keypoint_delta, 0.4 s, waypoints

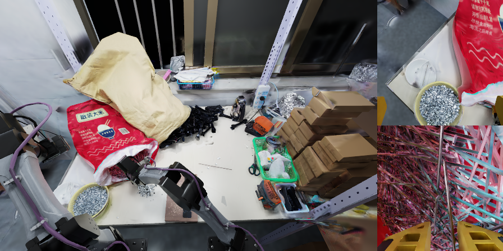R -323 798 429, -48 71 51, 48 70 -53, 20. L -502 472 312, -42 79 45, 72 0 69, 93. Camera 827, -1 72 69, 100 1 0

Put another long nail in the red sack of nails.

R506484496500491508503499504 L500500500
